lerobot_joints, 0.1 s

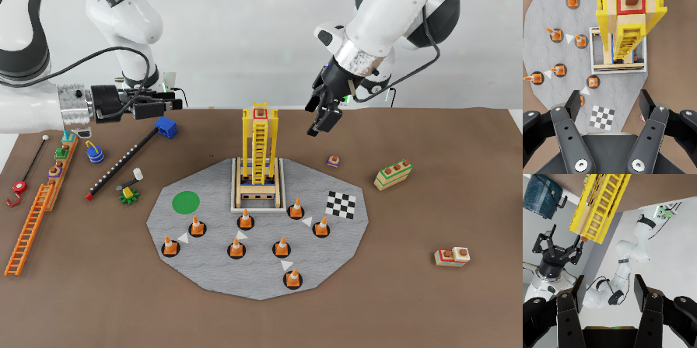R joints -32 2 25 -116 64 75 30, 451 -197 331, -34 91 -23, -82 -40 -40, 58. L joints -48 -7 18 -111 -17 113 71, 480 99 299, -1 -33 -94, -100 5 -1, 72. Camera 1055 -45 890, -59 4 -81, 3 100 3
{"right_j1.pos": -31.6, "right_j2.pos": 2.4, "right_j3.pos": 24.8, "right_j4.pos": -116.4, "right_j5.pos": 64.4, "right_j6.pos": 75.3, "right_j7.pos": 30.4, "right_grip.pos": 67, "left_j1.pos": -48.0, "left_j2.pos": -7.0, "left_j3.pos": 17.7, "left_j4.pos": -111.3, "left_j5.pos": -16.9, "left_j6.pos": 113.1, "left_j7.pos": 71.1, "left_grip.pos": 82}

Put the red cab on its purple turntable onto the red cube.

{"right_j1.pos": -31.5, "right_j2.pos": 5.9, "right_j3.pos": 24.9, "right_j4.pos": -113.5, "right_j5.pos": 62.5, "right_j6.pos": 73.7, "right_j7.pos": 29.4, "right_grip.pos": 67, "left_j1.pos": -47.9, "left_j2.pos": -6.5, "left_j3.pos": 17.4, "left_j4.pos": -110.8, "left_j5.pos": -16.4, "left_j6.pos": 112.8, "left_j7.pos": 70.7, "left_grip.pos": 81}
